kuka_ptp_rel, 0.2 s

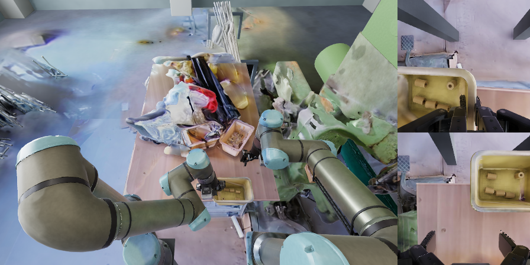R joints 87 -103 129 -116 -91 -3, 359 -165 201, 0 0 -100, 0 100 0, 87. L joints 30 -97 146 -152 -97 -60, 265 21 113, 0 -24 -97, 0 97 -24, 12. Camera -118 79 1039, 62 1 -78, 0 -100 -1

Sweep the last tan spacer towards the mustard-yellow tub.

R: GRIP(87.3)
L: PTP_REL {A1 1.73, A2 2.12, A3 -0.99, A4 -0.92, A5 -0.36, A6 1.70}
L: GRIP(0.3)
